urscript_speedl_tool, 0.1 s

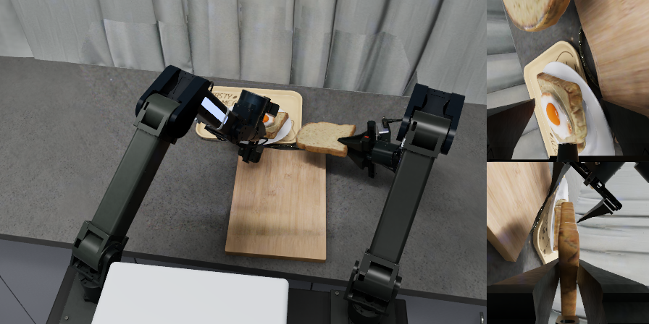R 241 903 856, -82 22 53, -17 -98 14, 16. L 60 951 946, 37 68 63, -35 73 -59, 83. Camera 1015, 0 75 66, 100 0 0

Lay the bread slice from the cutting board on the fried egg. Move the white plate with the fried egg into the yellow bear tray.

speedl(in_tool([0.000, 0.000, 0.000, 0.00, 0.00, 0.00]), a=5) # right
rq_move(212) # right
speedl(in_tool([-0.017, -0.015, 0.021, 0.00, 0.00, 0.00]), a=5) # left
rq_move(0) # left
